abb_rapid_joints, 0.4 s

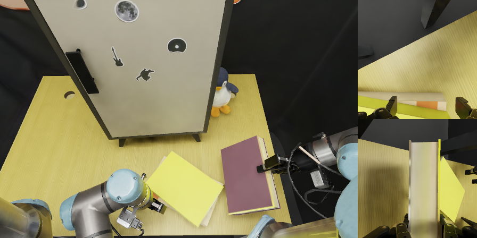R joints 47 -91 139 -107 -62 -52, 333 -280 201, -2 65 -76, -2 76 65, 43. L joints 23 -81 156 -169 -86 -40, 251 115 104, 9 -4 -100, 44 90 0, 87. Camera 83 -2 918, 53 1 -84, 1 -100 -1
T_ROB_R: MoveAbsJ [46.9,-91.4,139.3,-107.1,-62.3,-52.1], vmax, fine, tool0;
T_ROB_R: g_MoveTo 43.5;
T_ROB_L: MoveAbsJ [23.5,-81.0,155.9,-169.3,-86.4,-40.1], vmax, fine, tool0;
T_ROB_L: g_MoveTo 87.0;

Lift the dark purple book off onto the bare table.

T_ROB_R: MoveAbsJ [43.0,-84.7,139.3,-110.7,-62.7,-55.7], vmax, fine, tool0;
T_ROB_R: g_MoveTo 3.2;
T_ROB_L: g_MoveTo 87.6;
